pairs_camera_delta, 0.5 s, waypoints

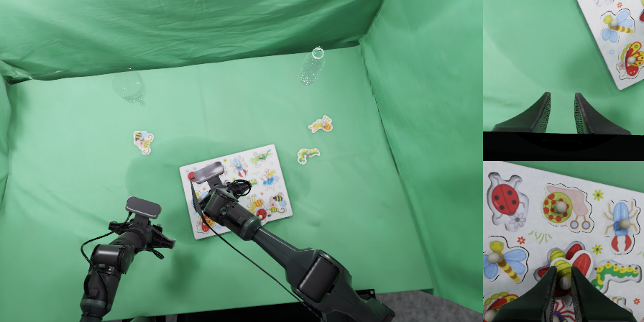R -50 88 998, -1 -6 100, 91 -42 -2, 11. L -235 173 915, 7 -6 100, 96 28 -5, 28. Camera 1037, 0 -19 -98

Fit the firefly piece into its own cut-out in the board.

R: position x=-1 y=-3 z=+1 rotation rx=+1.1 ry=-0.4 rz=-0.3 grip=-11 | L: position x=+0 y=-1 z=-1 rotation rx=+0.3 ry=+0.0 rz=+0.1 grip=+1
